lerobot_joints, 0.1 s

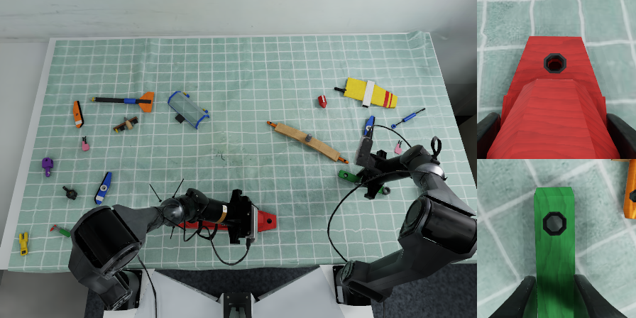R joints -27 102 -51 22 46 -109, 280 -365 25, 11 25 -96, 91 -40 -1, 21. L joints -47 105 -41 84 -30 -48, 164 -47 23, -5 -67 -74, -100 6 1, 58. Camera 6 0 928, 36 -1 -93, -2 -100 0
{"right_j1.pos": -26.7, "right_j2.pos": 101.8, "right_j3.pos": -50.6, "right_j4.pos": 22.5, "right_j5.pos": 46.0, "right_j6.pos": -108.5, "right_grip.pos": 21, "left_j1.pos": -46.9, "left_j2.pos": 104.8, "left_j3.pos": -41.1, "left_j4.pos": 84.5, "left_j5.pos": -30.0, "left_j6.pos": -47.9, "left_grip.pos": 56}

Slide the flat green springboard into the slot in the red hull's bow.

{"right_j1.pos": -26.5, "right_j2.pos": 100.7, "right_j3.pos": -50.7, "right_j4.pos": 21.3, "right_j5.pos": 46.7, "right_j6.pos": -107.7, "right_grip.pos": 8, "left_j1.pos": -46.9, "left_j2.pos": 103.8, "left_j3.pos": -41.0, "left_j4.pos": 84.5, "left_j5.pos": -30.0, "left_j6.pos": -48.0, "left_grip.pos": 44}
